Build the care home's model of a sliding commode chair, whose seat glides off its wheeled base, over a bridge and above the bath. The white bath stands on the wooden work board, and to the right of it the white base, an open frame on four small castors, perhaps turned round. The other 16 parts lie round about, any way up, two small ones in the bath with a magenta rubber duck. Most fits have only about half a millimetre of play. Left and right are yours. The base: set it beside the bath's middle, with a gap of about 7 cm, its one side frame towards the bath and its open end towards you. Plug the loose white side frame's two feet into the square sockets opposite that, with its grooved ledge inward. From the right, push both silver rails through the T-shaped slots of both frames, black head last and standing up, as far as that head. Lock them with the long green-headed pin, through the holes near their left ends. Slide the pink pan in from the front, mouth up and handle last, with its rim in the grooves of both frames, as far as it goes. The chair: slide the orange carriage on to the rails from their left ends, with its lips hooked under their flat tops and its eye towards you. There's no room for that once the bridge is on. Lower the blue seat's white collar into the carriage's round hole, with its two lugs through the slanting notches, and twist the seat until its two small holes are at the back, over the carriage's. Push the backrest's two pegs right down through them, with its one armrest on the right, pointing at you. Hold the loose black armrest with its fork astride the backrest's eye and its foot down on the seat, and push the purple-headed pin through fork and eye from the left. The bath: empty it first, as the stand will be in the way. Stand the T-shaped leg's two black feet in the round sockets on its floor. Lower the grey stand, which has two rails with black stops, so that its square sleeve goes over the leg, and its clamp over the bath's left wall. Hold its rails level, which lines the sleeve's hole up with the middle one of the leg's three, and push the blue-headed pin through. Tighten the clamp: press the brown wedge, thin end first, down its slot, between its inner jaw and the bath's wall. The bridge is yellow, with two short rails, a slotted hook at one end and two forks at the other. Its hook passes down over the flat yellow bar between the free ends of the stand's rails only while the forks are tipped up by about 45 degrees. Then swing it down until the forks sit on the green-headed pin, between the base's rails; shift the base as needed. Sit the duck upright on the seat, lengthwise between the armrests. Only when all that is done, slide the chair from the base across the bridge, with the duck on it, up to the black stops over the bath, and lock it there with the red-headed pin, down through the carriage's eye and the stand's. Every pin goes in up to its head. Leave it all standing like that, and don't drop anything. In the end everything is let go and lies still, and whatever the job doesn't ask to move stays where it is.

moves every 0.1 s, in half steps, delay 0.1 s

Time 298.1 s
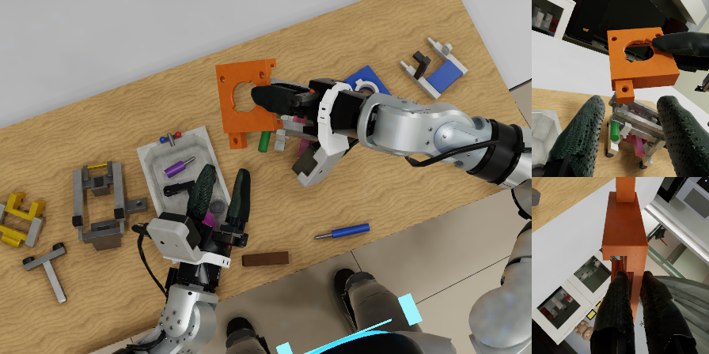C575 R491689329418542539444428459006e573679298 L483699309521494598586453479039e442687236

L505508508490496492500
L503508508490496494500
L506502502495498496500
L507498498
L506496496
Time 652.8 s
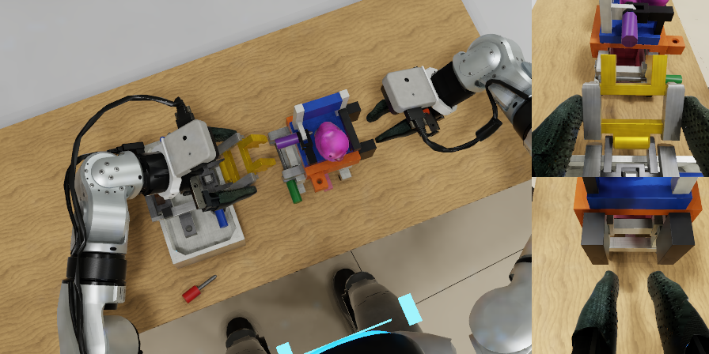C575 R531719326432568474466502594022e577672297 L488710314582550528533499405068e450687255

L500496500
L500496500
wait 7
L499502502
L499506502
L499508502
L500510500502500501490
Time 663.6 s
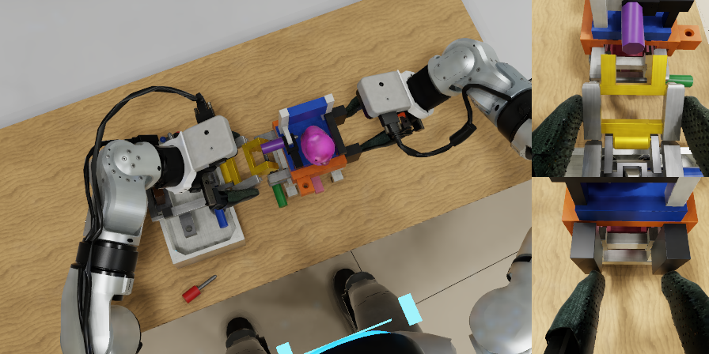C575 R523720326432569475466501594043e575671298 L489714314571567523531500405068e451684258

L498510499492500525490
L496510499492500525490
L496510499491500524490
L496510499491498524490
L496510499491498524490
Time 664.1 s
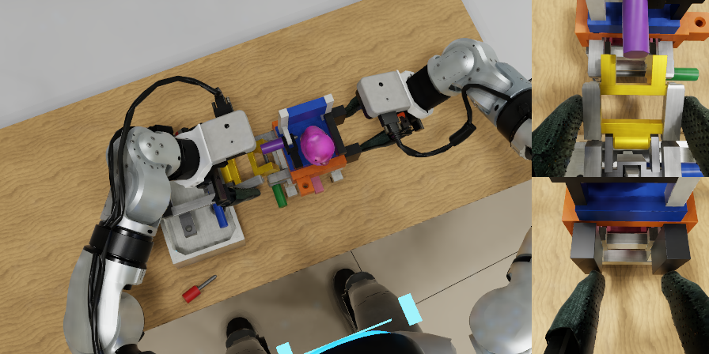C575 R523720326432569475466501594043e575671298 L489715314557580519531500405068e453679262

L496510499492498525490
L496510499491500524490
L496510499491500524490
L496508499491500524490
L496506499493500517490e511478511
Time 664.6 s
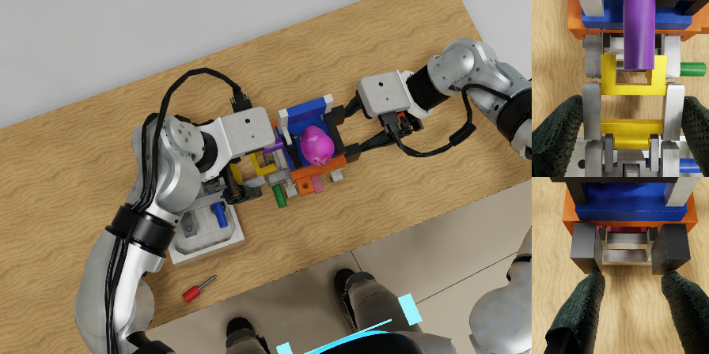C575 R523720326432569475466501594043e575671298 L489717314542590514531500405068e456676265

L496506499497500507490e505484504
L499504497
hold
hold
hold
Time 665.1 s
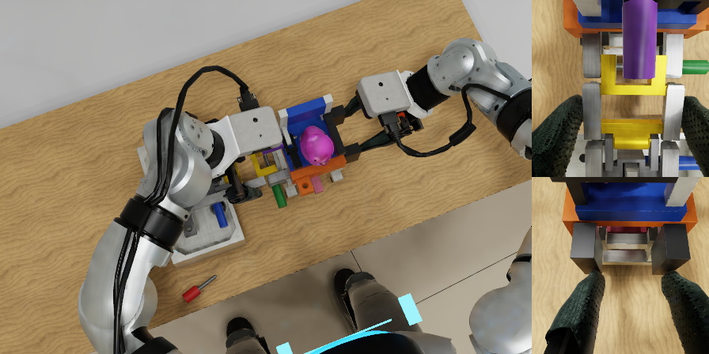C575 R523720326432569475465501594043e575671298 L489717314537592512531500405068e458673267

hold
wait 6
L498500499500500500514
L500500500500500500507
L500500500504500489506
L505490504510500474500
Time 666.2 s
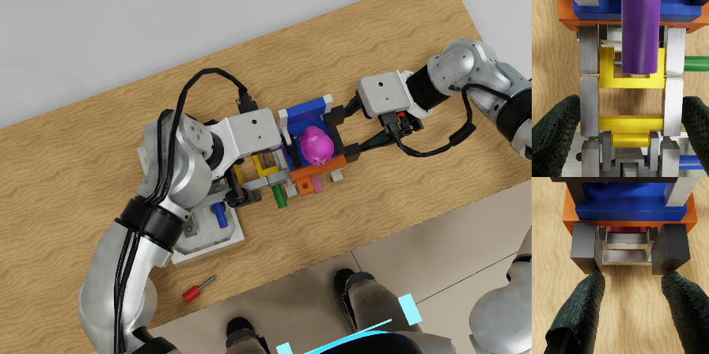C575 R523720326432569475465501594043e575671298 L488719313536593511532499405072e457674266

L510484506516502463500
L513478510520504460500
L515478510516506474500
L513476510512506485500
L509478510508504495500
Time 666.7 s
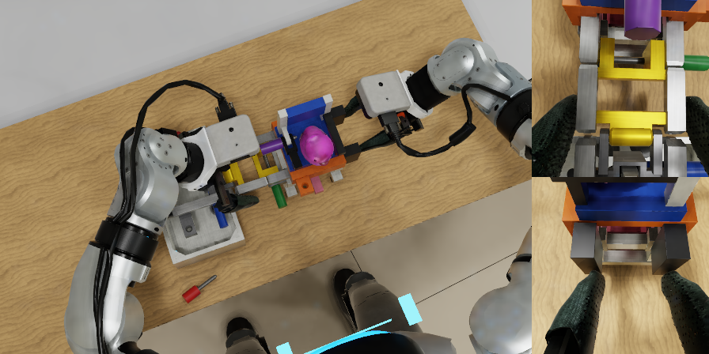C575 R523720326432569475465501594043e575671298 L488720313553583516533498406073e453679262

L508480507507502494500
L506482507506502496500
L509482505506502496500
L507484505506502496500
L507484505506502496500
L509482505506502496500
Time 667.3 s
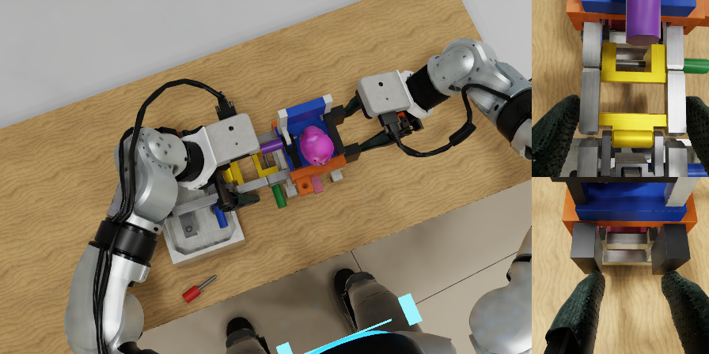C575 R523720326432569475465501594043e575671298 L488719313554583517533498406073e453679262

L507484505506502496500
L507484505506502496500
L507484505506504496500
L506484507506504496500
L506484507506504496500
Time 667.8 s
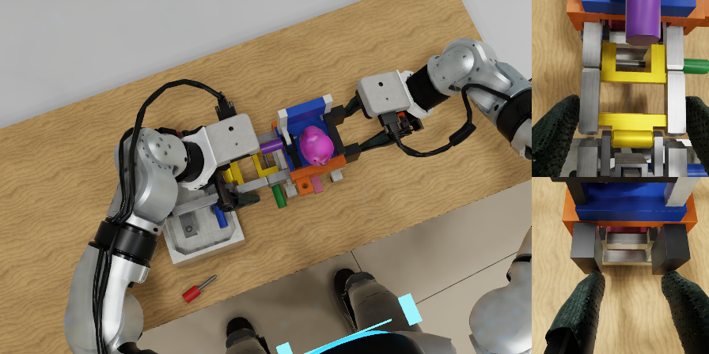C575 R523720326432569475465501594043e575671298 L488719313554582517533498406073e453679262

L506484507505502498500
L507484505505502498500
L507484505505502498500
L509484505506504496500
L509484505506504496500
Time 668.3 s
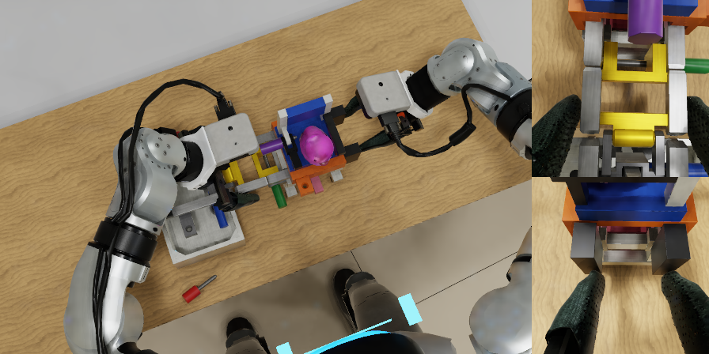C575 R523720326432569475465501594043e575671298 L488719313554583517533498406073e453679262

L509482505506504496500
R500500500500500500460 L512464509508504495500
R500500500500500500460 L515446510511506494500
R502500501500500500471 L513440510509506493500
R504502500500500500491 L510446506508506495500
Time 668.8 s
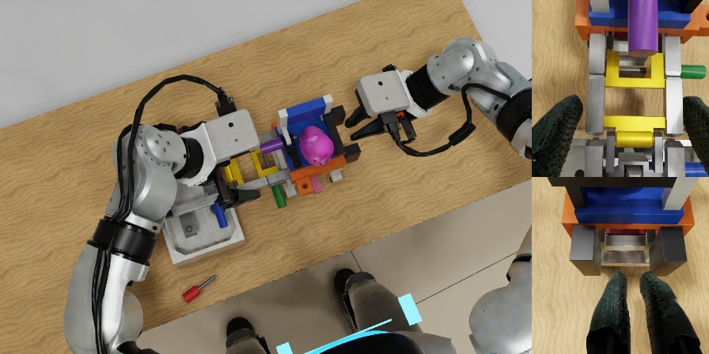C575 R523719326432569475465500594005e575671298 L488716314555582518532500405073e453677262

R516490504 L499448502510502495500
R528478506 L489446500517500496500
R529468507498504499500 L476448495529500492500
R522460504497504503500 L473452492540502490500
R517458500494504504500 L462460487547502490500
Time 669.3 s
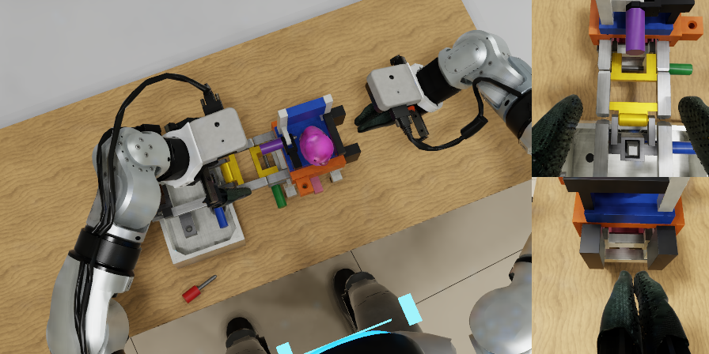C575 R526715326431568475465500594000e576669298 L484709313556579526534507406073e449675257

R514458497492504505500 L458464486549504491500
R511474498495504502500 L453466484550504492500
R507490498 L446466483550504492500
R497504497 L444464485552504492500
R491508496 L441466486552504492500
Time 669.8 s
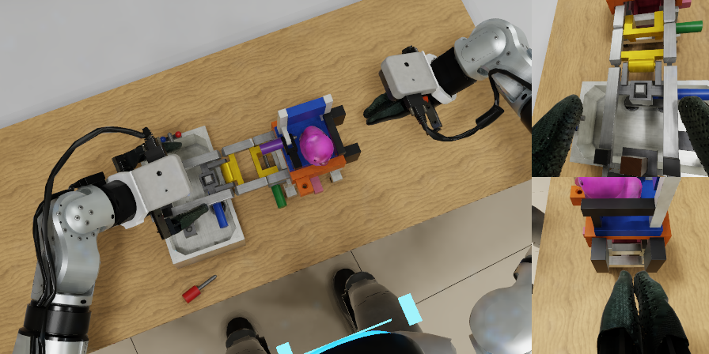C575 R527708326428565474466501594000e578667297 L470708308558566548538531413073e441679240

R487510495 L438466489552500492500
R487512495 L444466489550500492500
R491512496 L457466496541498494500
R493512497 L457464500538496496500
R495512496 L460468499536496497500
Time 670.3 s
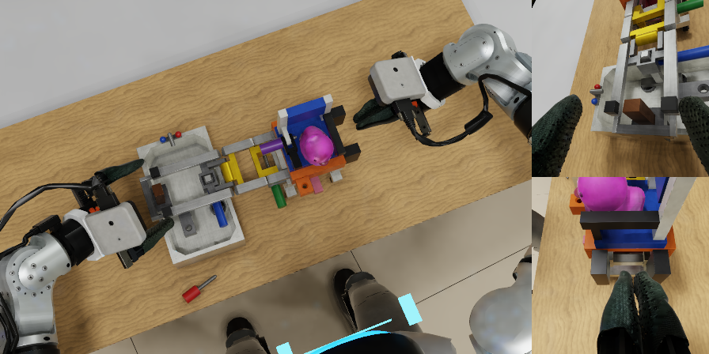C575 R523709325428564473466502594000e577667297 L460707304562547563539551423073e440683231

R495512496 L460472499534494496500
R497512497 L477474498529500496500
R500510500 L481476499525500497500
R504508500 L483480500523500496500
R506508500 L484482498520500497500
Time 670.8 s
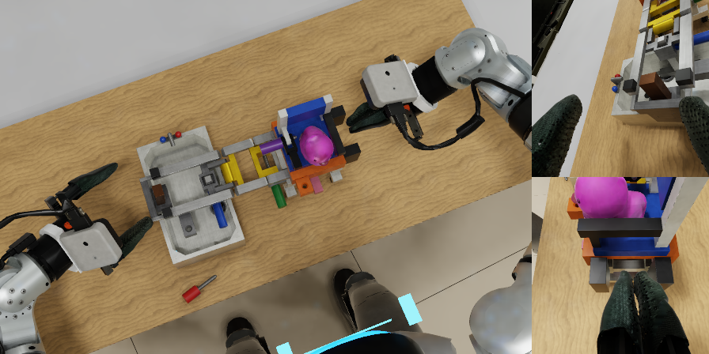C575 R522710324428564473466502594000e577667297 L453707303560535571542562434074e441686230

R506508500 L482484497520498497500
R507508503 L483484495518498498500
R507508503 L490482498514500497500
R508508501 L496480500511500498500
R506508500 L497480501509500499500
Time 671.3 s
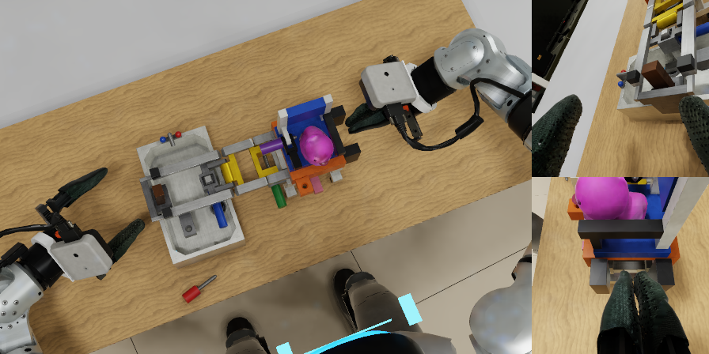C575 R521710324428564473466502594000e577667297 L450707302560529574543566438074e442689231

R506508500 L497480501509500499500
R508508501 L497480501509500499500
R506508500 L497480501509500499500
R508508501 L499482502507500498500
R508508501 L499482502507500498500
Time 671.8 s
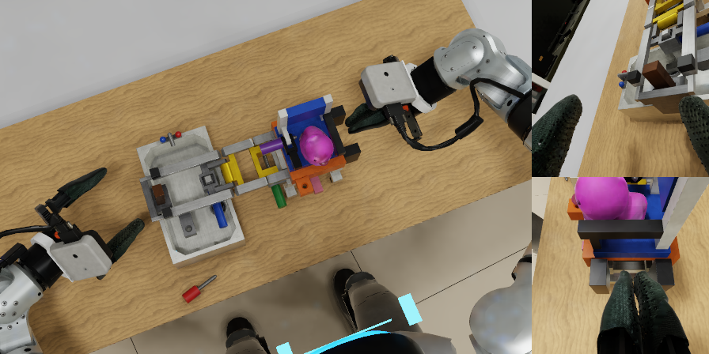C575 R521710324428564473466502594000e577667297 L450707302560529574543566439074e442689231

R508508501 L499482502507500498500
R508508501 L499482502507500498500
R508508501 L499482502507500498500
R507508503 L499482502507500498500
R507508503 L499484502506500500500
R507506503 L500490500
R506506500 L500494500
R504506500 L498494499
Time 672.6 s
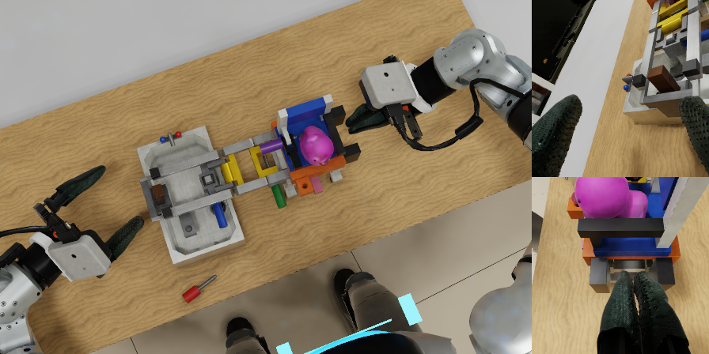C575 R521710324428564473466502594000e577667297 L450705302561527575544567441074e442689231

R504506500 L498496499
R506506500
R506506500
R506506500
R506506500
R506506502
R506506502
R506504502
R504504500
R504504500 L502500501486496497460
R504504500 L504500501472494494460
R504504501 L512500502462490492460
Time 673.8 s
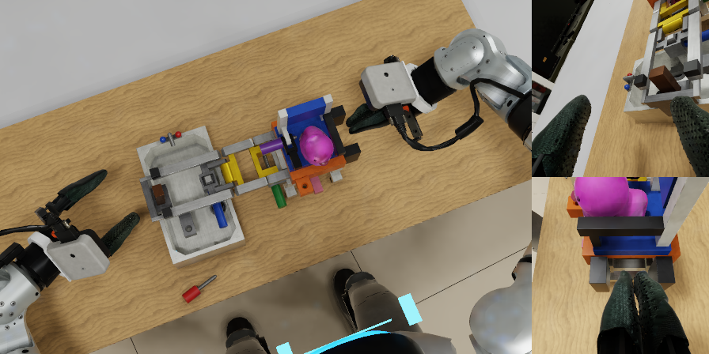C575 R522710324429565473466502594000e577667297 L450704302560529575544566439050e441687230

R504504501 L519504505459490490460
R506504502 L524506505457490490472
R504504500 L525506508457490490490
R504504500 L524508505456490491500
R504504500 L526508504456490491500
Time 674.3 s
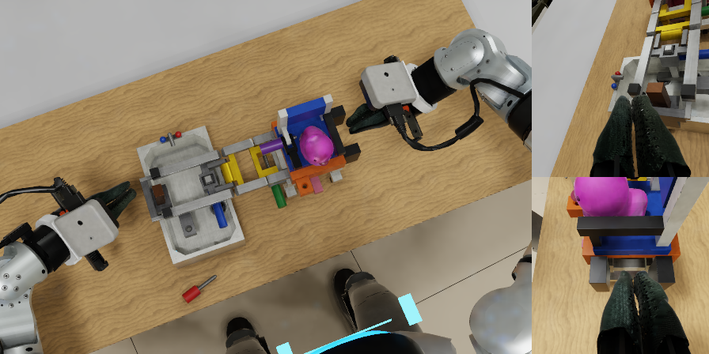C575 R522710324429565473466502594000e577667297 L453703304557547568552544427000e440680229

R504504500 L525510503456488491500
R504504500 L523510502458488492500
R504504501 L517512500468492494500
R504504501 L515512499470494495500
R504504501 L514512501470494495500
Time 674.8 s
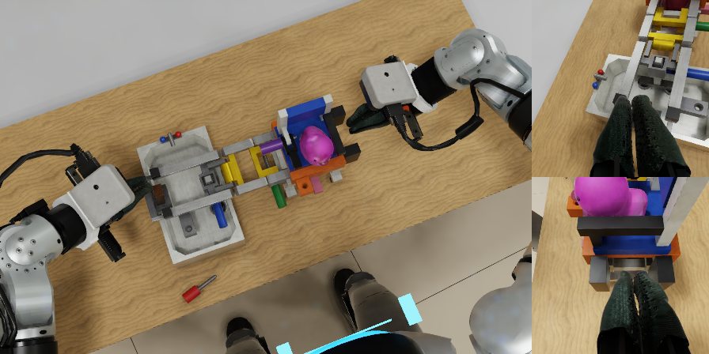C575 R522710324429565473466502594000e577667297 L458703305555561557559521422000e440676233

R503504499 L514510503472494495500
R503504499 L507516503471492497500
R503504499 L507518503473490498500
R504504500 L503516503477492498500
R504504500 L500514500486494499500
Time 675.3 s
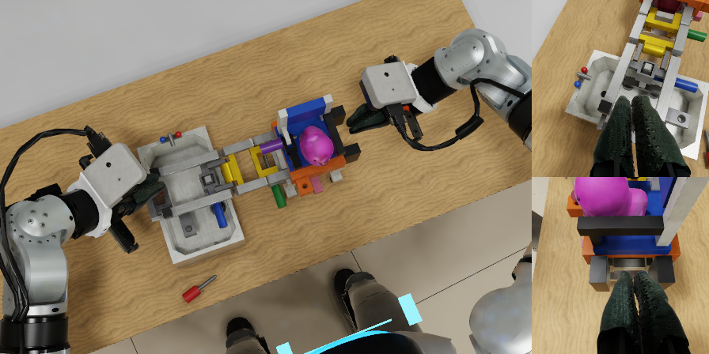C575 R522710324429565473466502594000e577667297 L462704305555569547562504422000e440675239

R504504501 L497508501494498500500
R504504501 L497506503
R504504501 L497504503
R503504499 L499504504
R503504499 L499502504
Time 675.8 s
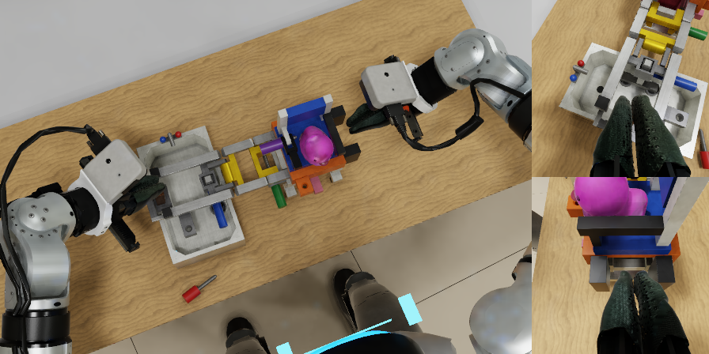C575 R522710324429565473466502594000e577667297 L462705305555570545563500423000e441675240

R503504499 L499502504
R504504500 L499502504
R504504500 L500502504
R504504501 L500502504
R504504501 L499502504
R504504501 L499502504
R503504499 L499502504
R503504499 L499508504
R503504499 L499512502
R504504500 L500514500
R504504500 L500516500
R504504501 L500514500
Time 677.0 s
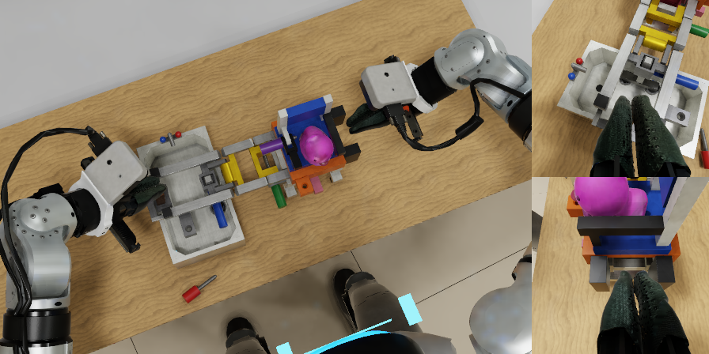C575 R522710324429565473466502594000e577667297 L462707305555570544563499422000e441676240

R504504501 L500514500
R504504501 L502514501
R503504499 L502514501
R503504499 L502514501
R503504499 L503514499
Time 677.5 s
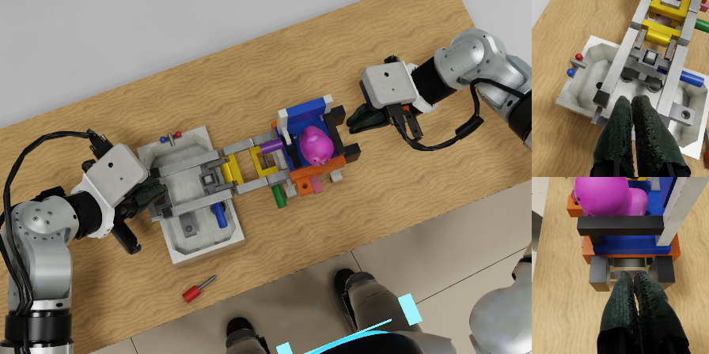C575 R522710324429565473466502594000e577667297 L461709305555570545563500423000e441677240

R504504500 L503514499
R504504500 L503518499
R504504501 L501520498
R504504501 L501522498
R504504501 L500524496494498500500
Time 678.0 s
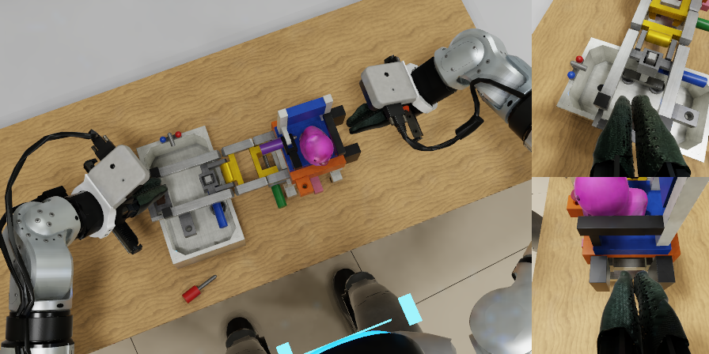C575 R522710324429565473466502594000e577667297 L462709306555569546562502422000e441677239

R503504499 L500528496494498500500
R503504499 L500526494494498500500
R503502499 L500526494491496501500
R503502499 L498526493491496501500
R503504499 L498526493489496500500
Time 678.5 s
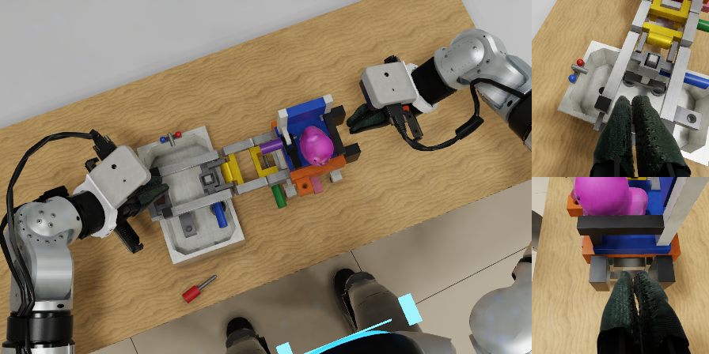C575 R522711324429565473466502594000e577667297 L462709306556568547562504422000e441678239

R504502501 L498524493491498501500
R504502501 L499526491491498501500
R504502501 L499524491491498501500
L498524493491498501500
L497526490489498500500
L497526490489498500500
L498524493491498501500
L498524493491498501500
L498524493491498501500
L498524493491498501500
L498526493491498501500
L498512493491498501500
L499500491489498500500
L497490492491496501500
L498480495494498500500
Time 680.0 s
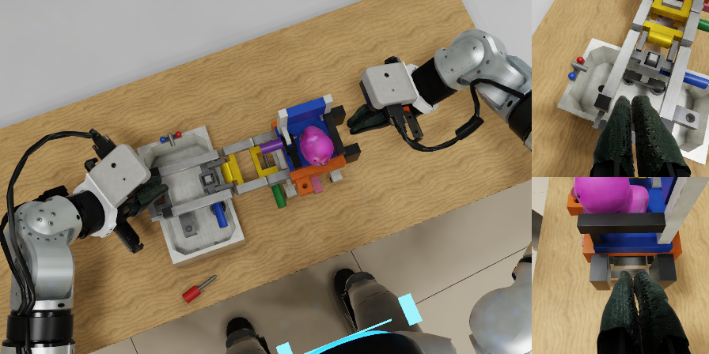C575 R522711324429565473467502594000e577667297 L462709306555570546563501423000e441677239

L491476496507502503500
L481480495518504503500
L476484495532508506500
L482484497540512507500
L485484501545512507500
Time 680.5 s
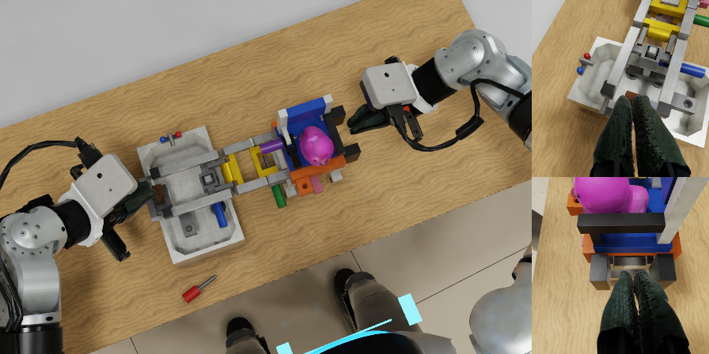C575 R522711324429565473467502594000e577667297 L458706303554567551562509422000e440676235

L485482501546512507500
L484480502547512506500
L480482501546512507500
L478484502546510507500
L477488499546508507500
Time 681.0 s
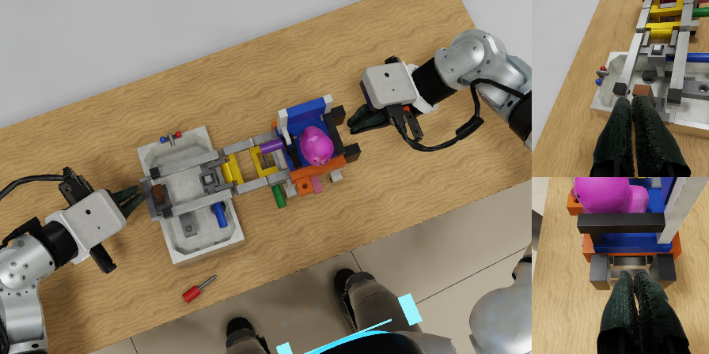C575 R522711324429565473467502594000e577667297 L455705303557551564553537424000e440679229

L483492500532506506500
L487494499532506506500
L487496499536508507500
L486504499536508506500
L484504498534506507500
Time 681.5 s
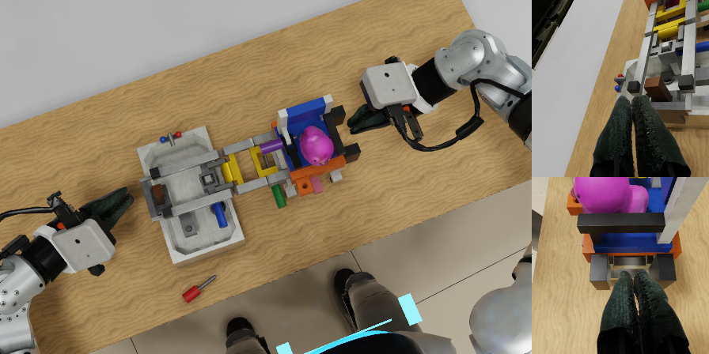C575 R522711324429565473467502594000e577667297 L452704302560535572547558434000e441684228

L486508497524504505500
L491506496512502502500
L494504498
L499502497
hold
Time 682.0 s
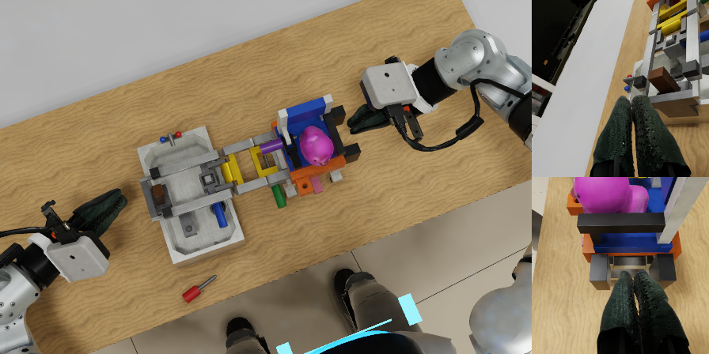C575 R522711324429565473467502594000e577667297 L450705302561527575543568441000e442688231

hold
R494500498
R490500498
R486500497
R483498495
R481498495
R480496496
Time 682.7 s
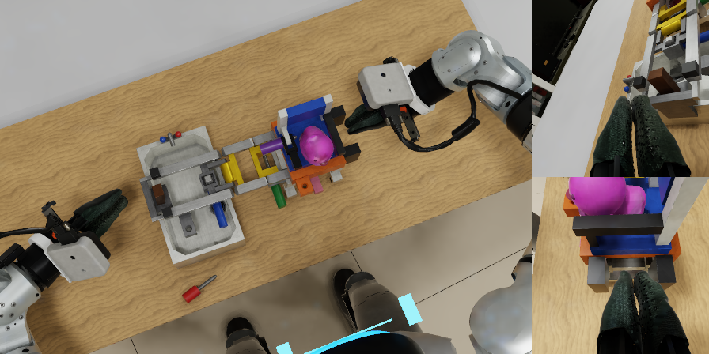C575 R521711324429565474468503595000e577667297 L450705302561526575544568441000e442688231

R474496494
R469496490
R466498487
R465498486
R465496486
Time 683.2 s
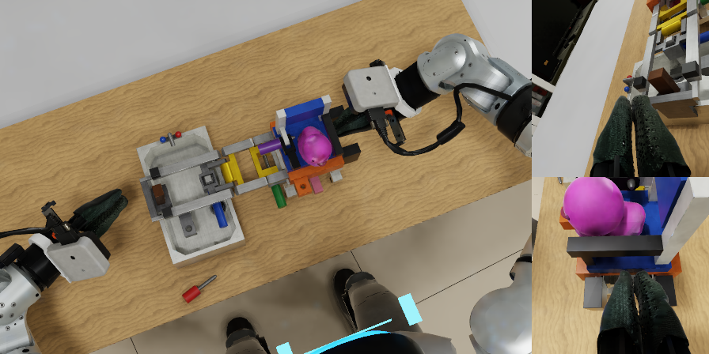C575 R516711323429566474468503595000e575667298 L450705302561526575544568441000e442688231

R463496485
R463496485
R463496485
R465496486
R463496485
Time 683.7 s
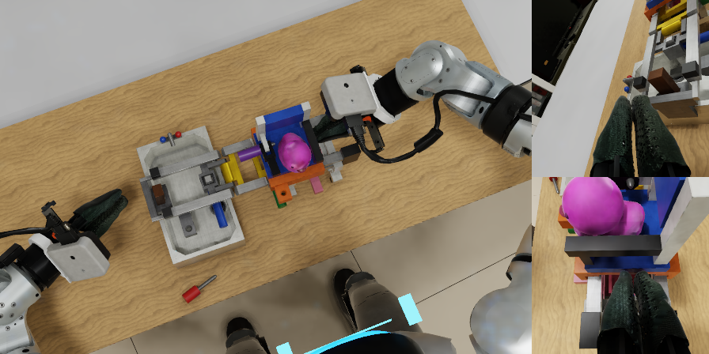C575 R510712321429566475468502595000e573667299 L450705302561526575544568441000e442688231

R463494484
R463494484
R463494484
R463494484
R463494484
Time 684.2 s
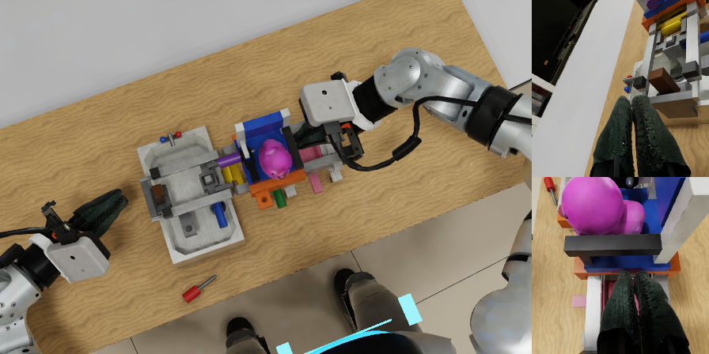C575 R504712319429566475468503595000e570668301 L450705302561526575544568441000e442688231

R463494485
R463492485
R463492485
R463492485
R462490483
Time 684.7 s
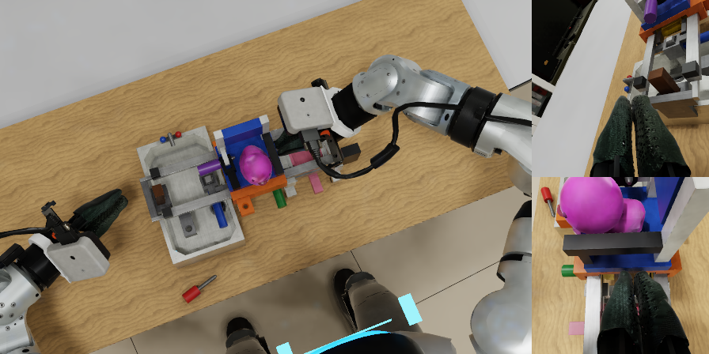C575 R498712317430566474468503595000e566668302 L450705302561526575544568441000e442688231

R463490485
R463490484
R463490485
R463492485
R462490487
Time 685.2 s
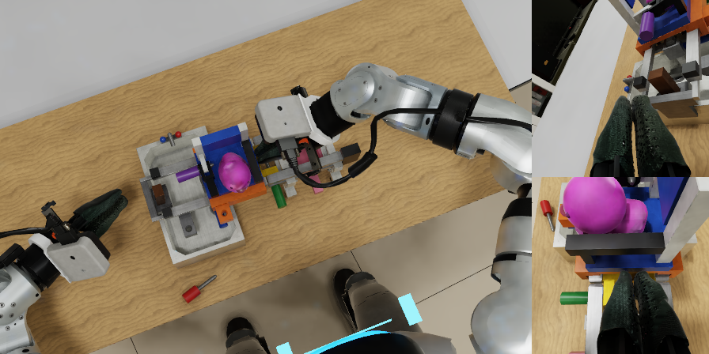C575 R491712314430566474467503594000e562669303 L450705302561526575544568441000e442688231

R464490488
R464490488
R466490489
R473490492
R481490495
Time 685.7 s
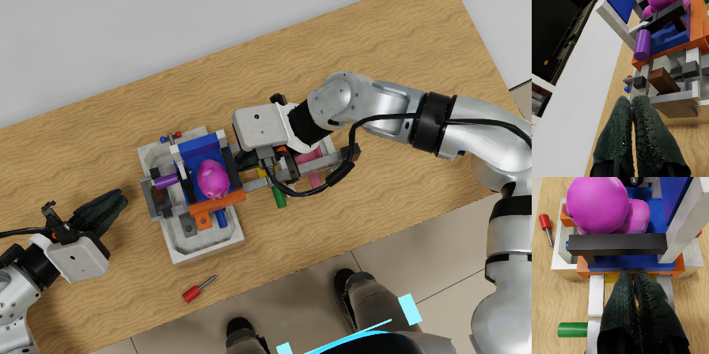C575 R485712311430566473467503594000e557669303 L450705302561526575544568441000e442688231

R483490495
R481490493
R481490493
R481490493
R481490493
